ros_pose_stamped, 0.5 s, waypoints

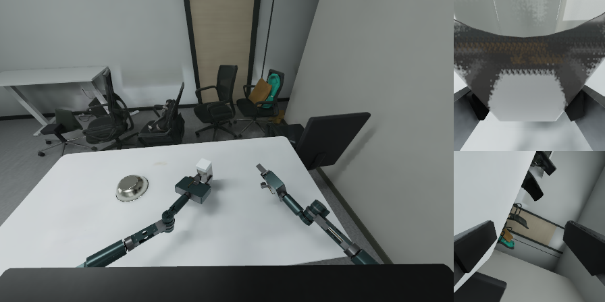R 592 -179 148, 89 44 -9, -11 40 91, 80. L 606 115 85, 87 -42 -26, -43 -90 1, 59. Base. Camera 105 1 775, 71 0 -70, -1 -100 0
right_pose: {position: {x: 0.5916, y: -0.1785, z: 0.1476}, orientation: {x: 0.252, y: 0.693, z: 0.489, w: 0.467}}
right_gripper: {position: 0.0800}
left_pose: {position: {x: 0.6060, y: 0.1154, z: 0.0849}, orientation: {x: 0.774, y: -0.174, z: 0.593, w: 0.139}}
left_gripper: {position: 0.0594}
base: {forward: 0.0000, left: 0.0000, turn_left: 0.000}

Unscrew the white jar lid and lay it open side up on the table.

right_pose: {position: {x: 0.5015, y: -0.1033, z: 0.1675}, orientation: {x: -0.068, y: 0.654, z: 0.402, w: 0.637}}
left_pose: {position: {x: 0.5491, y: 0.0642, z: 0.0945}, orientation: {x: 0.758, y: -0.241, z: 0.575, w: 0.191}}
left_gripper: {position: 0.0183}
base: {forward: -0.0001, left: 0.0001, turn_left: 0.000}
